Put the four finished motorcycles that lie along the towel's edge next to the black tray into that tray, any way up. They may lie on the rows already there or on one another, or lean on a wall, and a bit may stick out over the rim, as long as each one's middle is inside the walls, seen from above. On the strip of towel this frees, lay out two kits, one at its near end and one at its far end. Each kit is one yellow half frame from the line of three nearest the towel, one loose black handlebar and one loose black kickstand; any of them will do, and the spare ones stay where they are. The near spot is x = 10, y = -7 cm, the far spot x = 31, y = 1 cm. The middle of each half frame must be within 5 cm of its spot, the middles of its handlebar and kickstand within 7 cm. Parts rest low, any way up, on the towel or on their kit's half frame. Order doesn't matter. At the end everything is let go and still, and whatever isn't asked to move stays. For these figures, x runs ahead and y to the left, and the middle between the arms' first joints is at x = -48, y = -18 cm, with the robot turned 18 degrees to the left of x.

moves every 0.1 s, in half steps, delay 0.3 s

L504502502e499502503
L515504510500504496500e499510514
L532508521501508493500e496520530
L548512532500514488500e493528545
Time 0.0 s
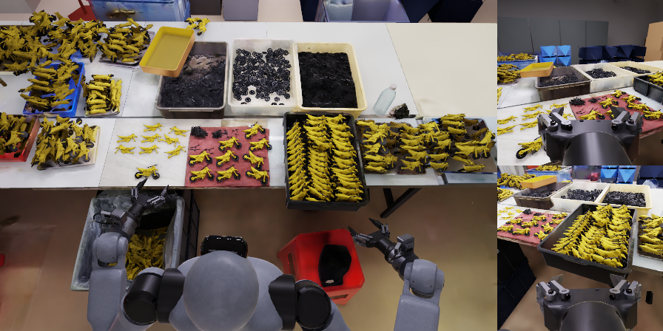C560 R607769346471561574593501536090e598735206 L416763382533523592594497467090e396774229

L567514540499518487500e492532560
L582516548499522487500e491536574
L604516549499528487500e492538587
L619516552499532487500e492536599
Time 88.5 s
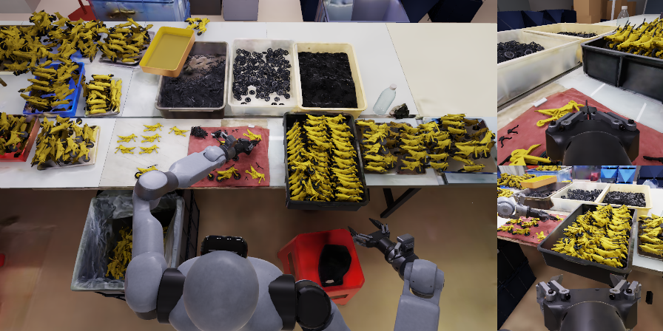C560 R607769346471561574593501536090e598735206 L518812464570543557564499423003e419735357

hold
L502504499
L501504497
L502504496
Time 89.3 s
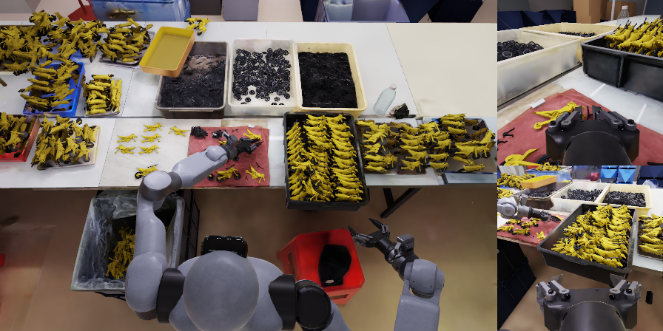C560 R607769346471561574593501536090e598735206 L518812463570543557564499423019e417734356

L476470454499504498508
L497494479
L508506491
L505506493
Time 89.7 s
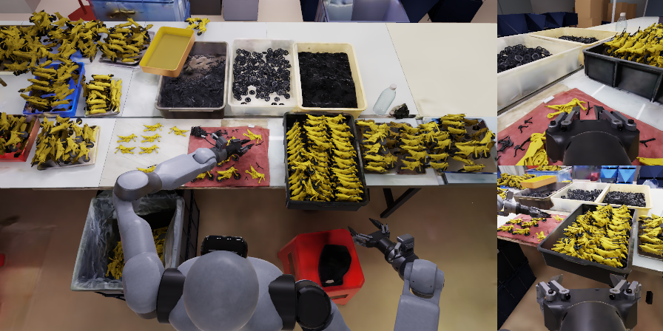C560 R607769346471561574593501536090e598735206 L506802456569543558565499424029e403728353

L503506494
L504506495
L504506495
L504506495
L504506495
L504506495
L504506495
L502506496
L501506497
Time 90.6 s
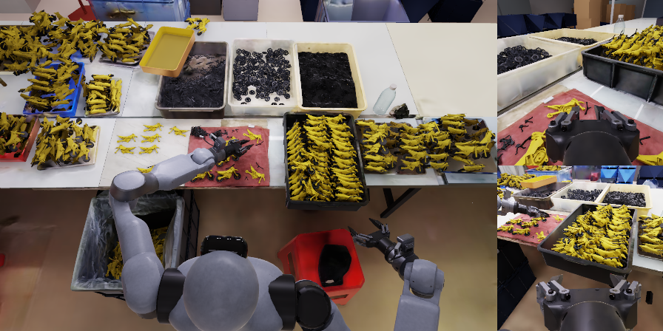C560 R607769346471561574593501536090e598735206 L507802455570542557564499423029e402727353

L499504498
hold
hold
hold
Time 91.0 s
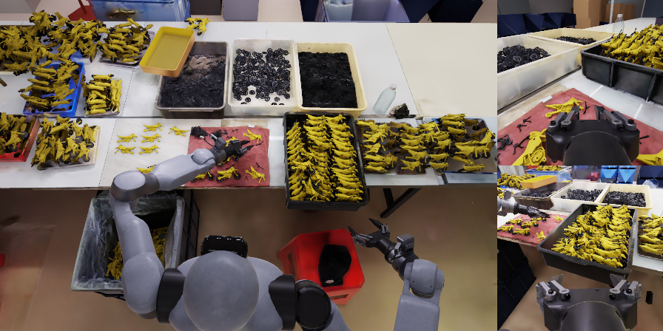C560 R607769346471561574593501536090e598735206 L507803455570543557564499423029e402728353

L488508511496496505500e507492505
L463528540487488514500e525476516
L430532574479480524500e547456526
L402512599476472527500e562440532
L395478606480470525500e566434527
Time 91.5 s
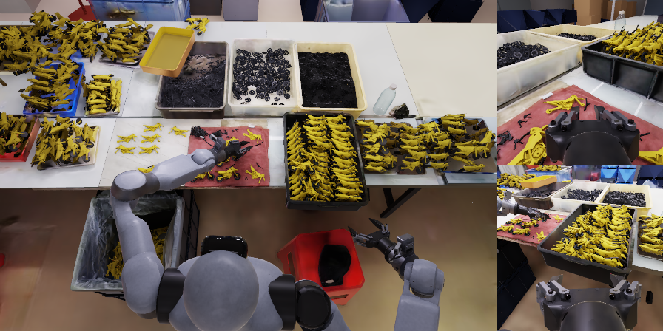C560 R607769346471561574593501536090e598735206 L506806456568547557565497424029e404726353

L410454593486474520500e558440520
L441452566495482512500e539458512
L474472531500492504500e516480505
L492494507
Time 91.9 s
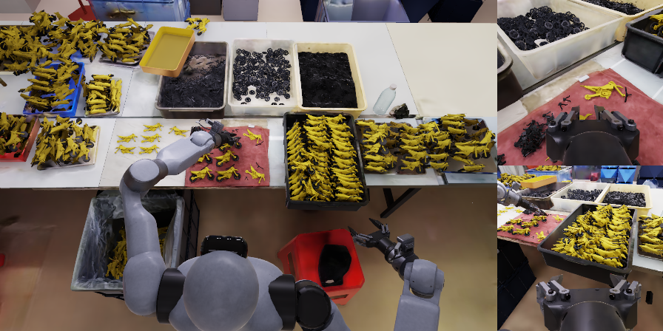C560 R607769346471561574593501536090e598735206 L487807473546568557580497440029e415716359

hold
hold
hold
L510522513
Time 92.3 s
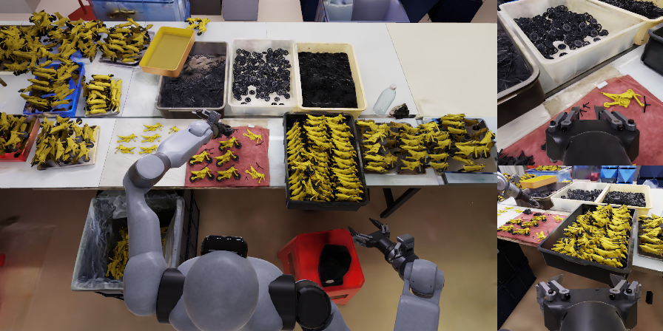C560 R607769346471561574593501536090e598735206 L483804477543568559582498442029e420714360

L517542522
L515546519
L507536521
L505524525
L505522520
L502520515
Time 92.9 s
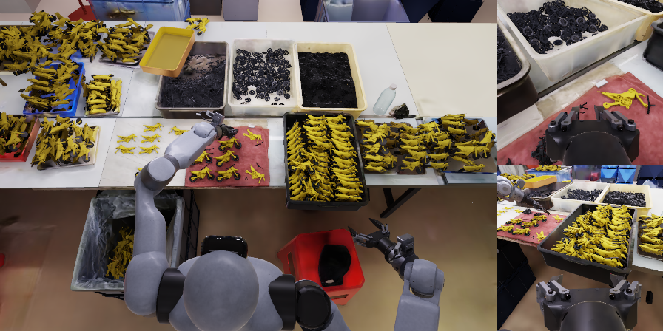C560 R607769346471561574593501536090e598735206 L487811481543568559582498442029e427720361

L501516513
L499512507
L496512500
L494512497
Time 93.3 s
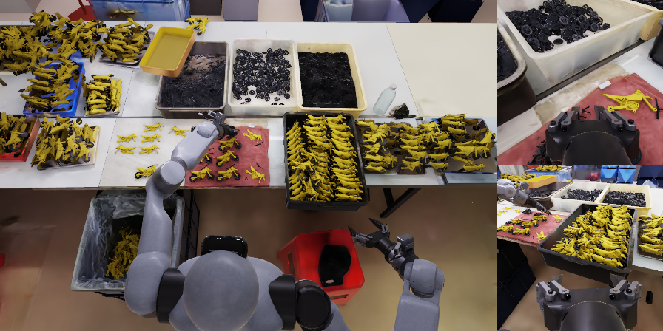C560 R607769346471561574593501536090e598735206 L489814484543568559582498442029e433725361

L494514494
L492516491
L494512494e487512498
L494510494e492512498
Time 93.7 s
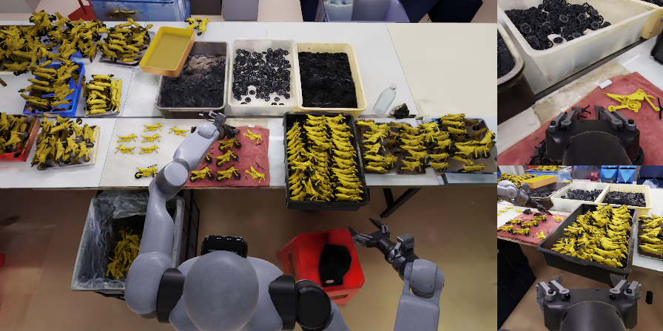C560 R607769346471561574593501536090e598735206 L489816484543568559582498442029e434727361

L497512495
L497510495
L497510495
L497510495
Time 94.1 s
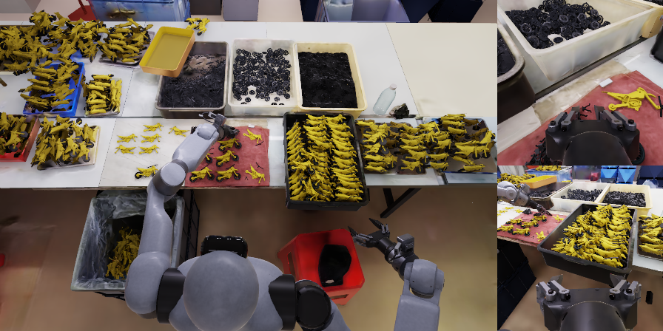C560 R607769346471561574593501536090e598735206 L489816484543568559582499442029e433728361

L497510495
L497510495
L497510495
L497510495
L497508495
L497508495
L498508497
L498508497
L498508497
L498508497
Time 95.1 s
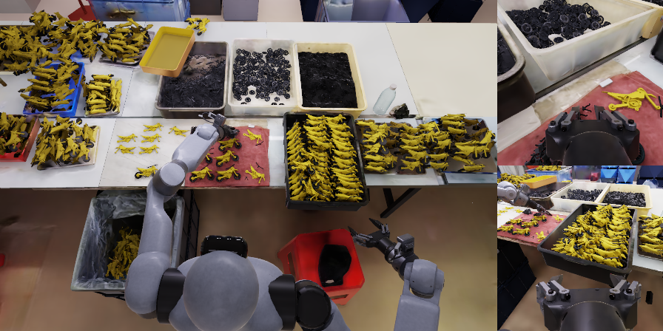C560 R607769346471561574593501536090e598735206 L489816484543568560582498442029e433728361

L498508497
L498508497
L498508497
L498508497498500501495
L498508497498500501495
L498508497498500501492
L500508496498500501492
L500508496499500503492
L500508496498502501492
L502508495498502501492
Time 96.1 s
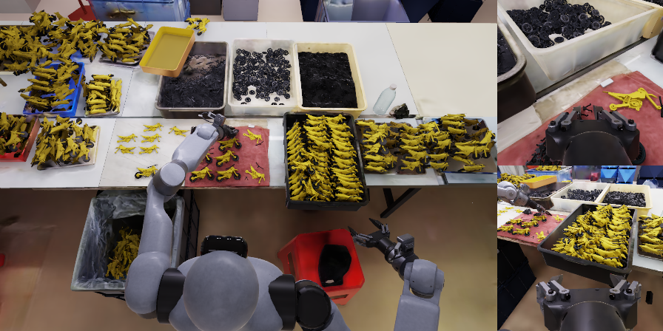C560 R607769346471561574593501536090e598735206 L488816484543568560582498443023e433728361

L498508497499500503493
L500508496499500503493
L500508496498500501495
L502508495498500501495
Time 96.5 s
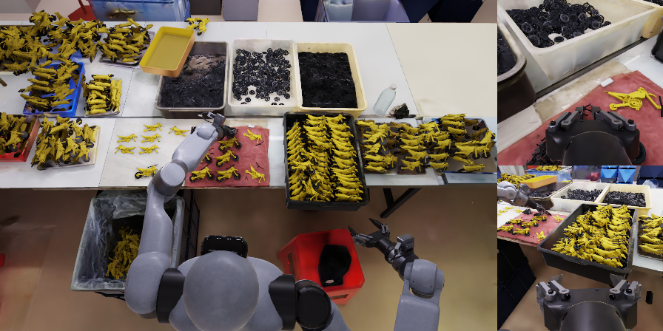C560 R607769346471561574593501536090e598735206 L488816484543568559582498442016e433728361

L501486497498500501506
L503466501
L504432502
L506400510
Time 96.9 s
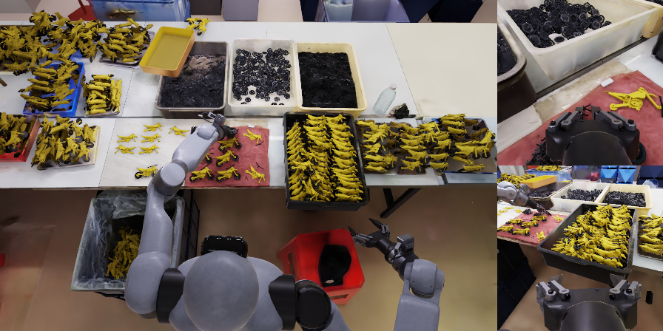C560 R607769346471561574593501536090e598735206 L488816484543568559582498443016e432727361

L505420513
L509460508
L508488502
L503488505
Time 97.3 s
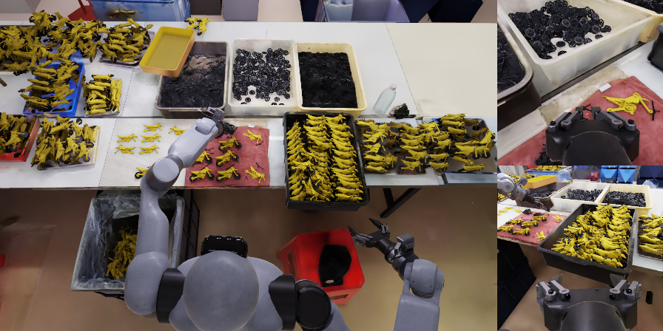C560 R607769346471561574593501536090e598735206 L487805484542569559582499443016e429721361

L501488506
L501488506
L503486505
L504486507
L503488505
L501488506
L503488505
L503488505
L503488505
L516488479499504503500
L530488451494508506500
L540490433491510505500
L532492454495506503500
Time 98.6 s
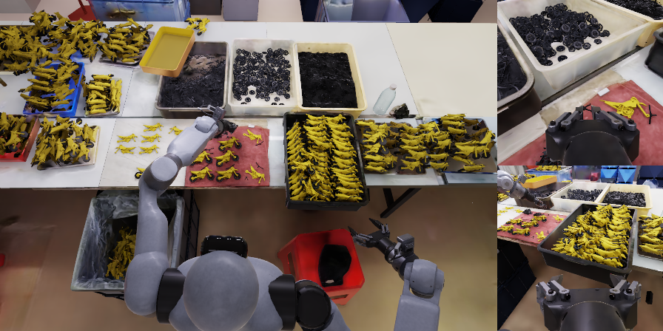C560 R607769346471561574593501536090e598735206 L488805483542570558582499443016e427718361

L529494454493506504500
L530494444492508507500
L537490435492510507500
L529492454495506503500
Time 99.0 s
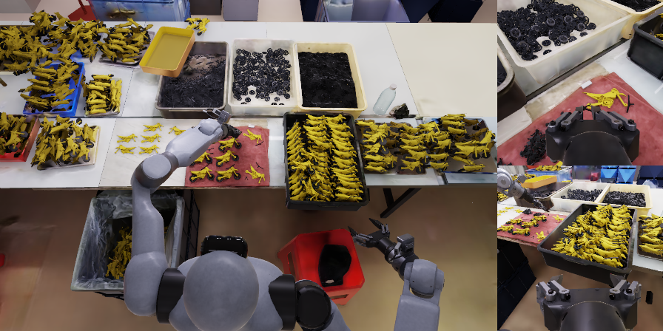C560 R607769346471561574593501536090e598735206 L494805472542574552579498439016e423713361

L533514477
L537538488e531514506
L538552499e544526509
L521552513
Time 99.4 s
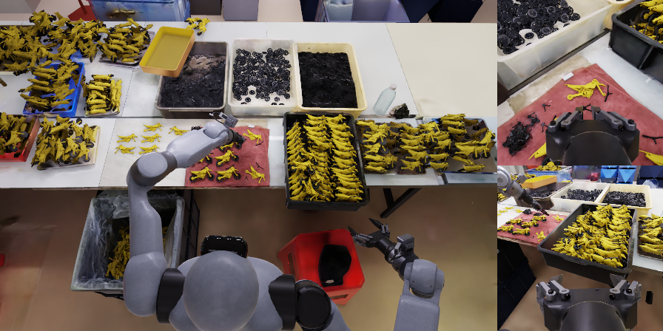C560 R607769346471561574593501536090e598735206 L499805462541578547577498436016e422709360

L506534522
L504520519
L504506511501500502516
L501498506501500502516
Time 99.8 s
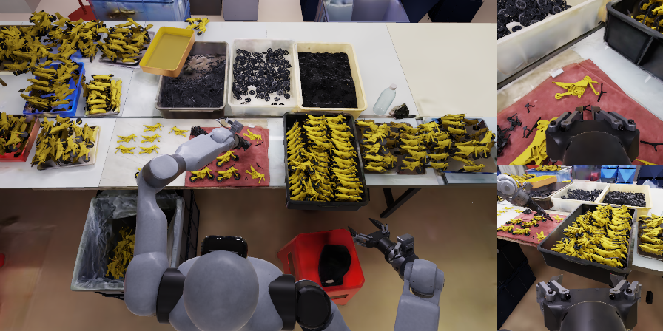C560 R607769346471561574593501536090e598735206 L505815462541578546577498436016e429714362

L499498503501500502512
hold
hold
hold
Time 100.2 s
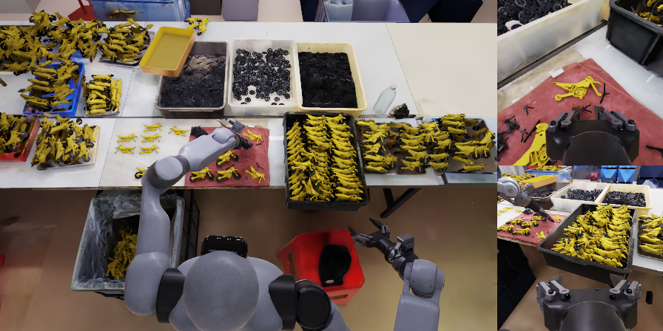C560 R607769346471561574593501536090e598735206 L506816463541578547577498436030e431716362

hold
L494480494
L487462485
L480436477501500497530
L479420471501500497530
L491444480501502497521
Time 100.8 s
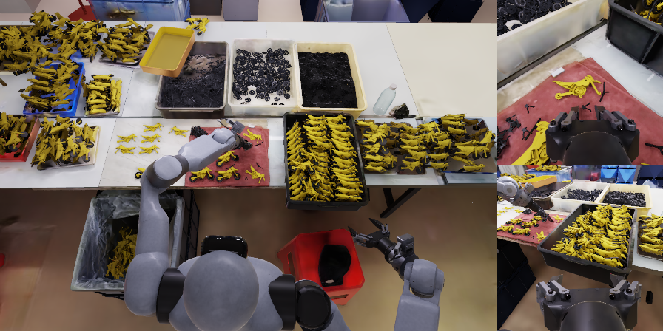C560 R607769346471561574593501536090e598735206 L504814462540579547577499436031e428713361

L507474492501502497506
L507498496
L504498500
L504496500
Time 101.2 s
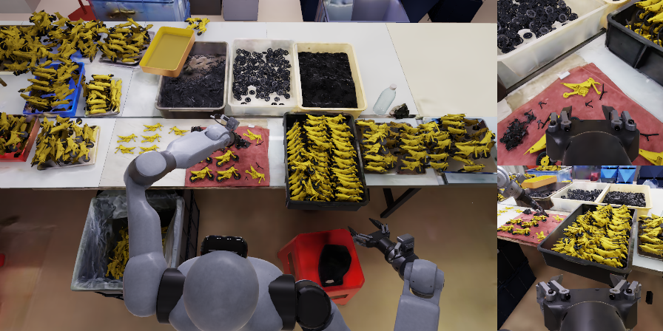C560 R607769346471561574593501536090e598735206 L500804458540578547577499436060e421706360

L504496500
L504496500
L504496500
L504496500
L503496501
L501496502
L502496503
hold
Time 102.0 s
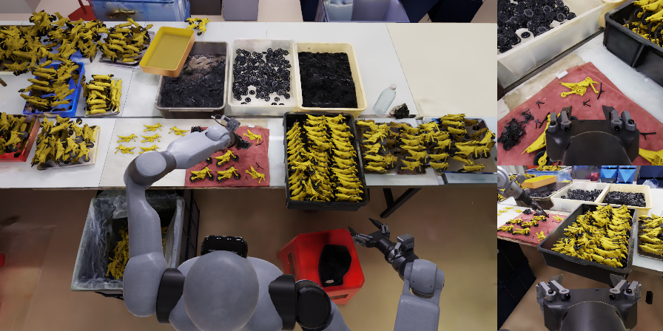C560 R607769346471561574593501536090e598735206 L501804458541578547577499436060e419702359

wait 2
L492466493e485474495
L470396471e451416475
L450342448e424374451
L457362449e433392451
L484442463e469450474
L496498481
L496508493
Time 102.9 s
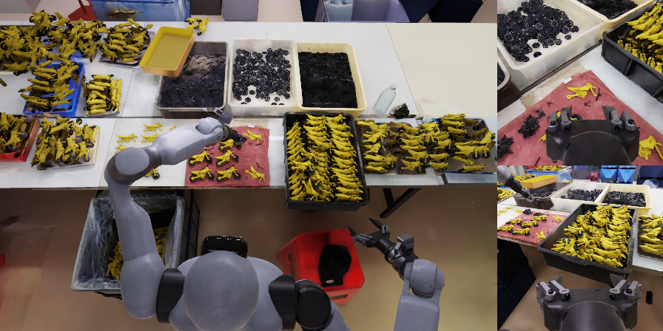C560 R607769346471561574593501536090e598735206 L494779451542577548577498436060e411690354

L496504498
L496506498
L495504498
L495504498
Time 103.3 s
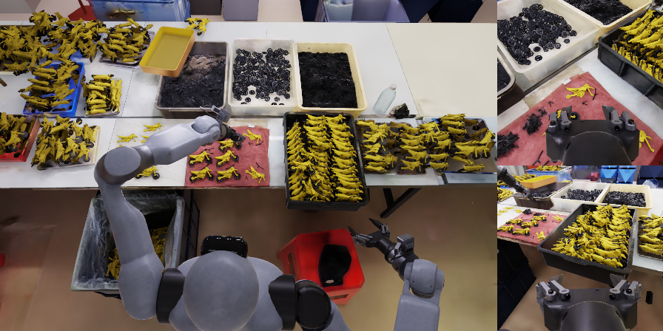C560 R607769346471561574593501536090e598735206 L494779449541578547577498436060e408686352

L495504498
L496504498
L496504498
hold
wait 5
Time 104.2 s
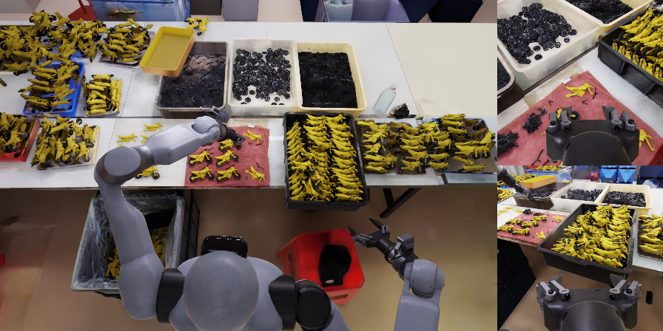C560 R607769346471561574593501536090e598735206 L493779449541578547577498436060e408686352

hold
hold
hold
hold
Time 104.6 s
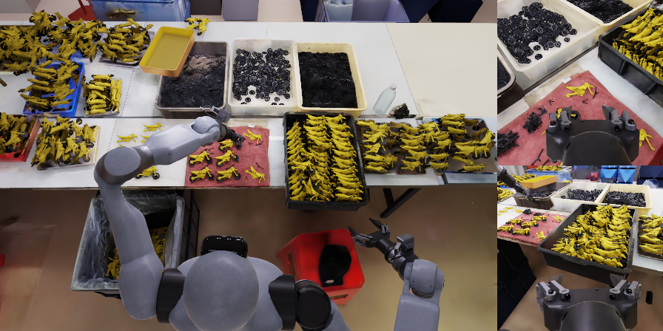C560 R607769346471561574593501536090e598735206 L493779449541578547577498436060e408686352

hold
hold
hold
hold
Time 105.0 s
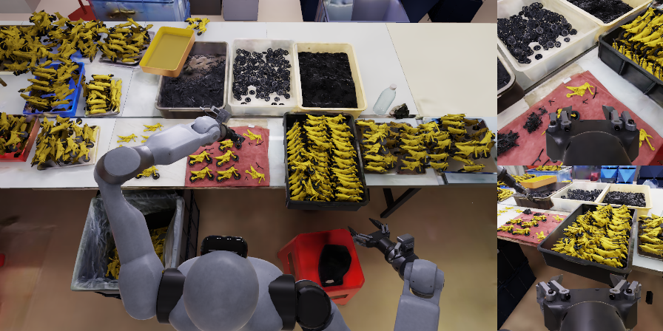C560 R607769346471561574593501536090e598735206 L493779449541578547577498436060e408686352

done
